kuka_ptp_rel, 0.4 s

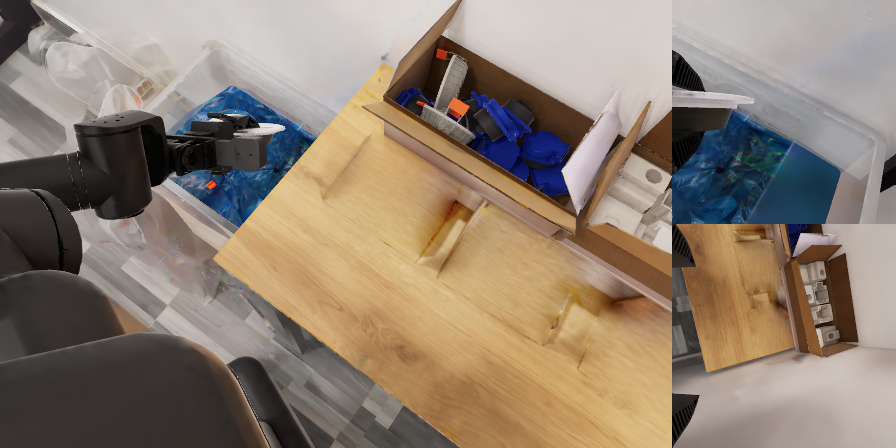R joints -45 -171 -3 -117 -170 69 7, 264 -229 447, 57 9 -81, 15 -99 0, 94. L joints 43 42 12 -119 -10 40 -7, 308 496 -164, 63 26 -73, -44 -65 -62, 30. Camera 167 -4 674, 20 30 -93, 83 -55 0

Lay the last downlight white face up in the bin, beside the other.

L: PTP_REL {A1 -12.29, A2 3.99, A3 -15.65, A4 9.44, A5 -6.51, A6 3.52, A7 -0.08}
L: GRIP(0.0)
